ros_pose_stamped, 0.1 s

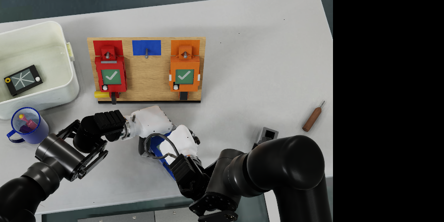R 350 -60 72, -20 2 -98, 81 56 -16, 13, tips -63 126 174, -72 162 191, -67 123 143, -86 121 132, -107 126 124. L 408 -18 11, -44 -30 -85, 56 -83 0, 70, tips 29 97 190, 30 197 197, 40 128 150, 61 130 141, 81 136 135. Camera 92 -1 1117, 35 -3 -94, -8 -100 0
right_pose: {position: {x: 0.3502, y: -0.0599, z: 0.0718}, orientation: {x: -0.466, y: -0.879, z: 0.038, w: 0.096}}
right_gripper: {position: 0.0126}
right_thumb: {thumb_x: -0.0626, thumb_y: 0.1256, thumb_z: 0.1736}
right_index: {index_x: -0.0717, index_y: 0.1619, index_z: 0.1909}
right_middle: {middle_x: -0.0666, middle_y: 0.1231, middle_z: 0.1433}
right_ring: {ring_x: -0.0864, ring_y: 0.1213, ring_z: 0.1324}
right_little: {little_x: -0.1071, little_y: 0.1258, little_z: 0.1239}
left_pose: {position: {x: 0.4084, y: -0.0183, z: 0.0108}, orientation: {x: 0.919, y: 0.281, z: -0.264, w: 0.082}}
left_gripper: {position: 0.0698}
left_thumb: {thumb_x: 0.0287, thumb_y: 0.0968, thumb_z: 0.1901}
left_index: {index_x: 0.0302, index_y: 0.1972, index_z: 0.1971}
left_middle: {middle_x: 0.0398, middle_y: 0.1282, middle_z: 0.1498}
left_ring: {ring_x: 0.0606, ring_y: 0.1303, ring_z: 0.1411}
left_little: {little_x: 0.0815, little_y: 0.1356, little_z: 0.1347}

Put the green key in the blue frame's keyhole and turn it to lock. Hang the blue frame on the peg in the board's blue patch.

right_pose: {position: {x: 0.3502, y: -0.0610, z: 0.0657}, orientation: {x: -0.467, y: -0.879, z: 0.037, w: 0.096}}
right_gripper: {position: 0.0000}
right_thumb: {thumb_x: -0.0626, thumb_y: 0.1255, thumb_z: 0.1736}
right_index: {index_x: -0.0718, index_y: 0.1620, index_z: 0.1909}
left_pose: {position: {x: 0.4082, y: -0.0186, z: 0.0110}, orientation: {x: 0.919, y: 0.281, z: -0.264, w: 0.081}}
left_gripper: {position: 0.0523}
left_thumb: {thumb_x: 0.0287, thumb_y: 0.0965, thumb_z: 0.1900}
left_ring: {ring_x: 0.0606, ring_y: 0.1303, ring_z: 0.1410}
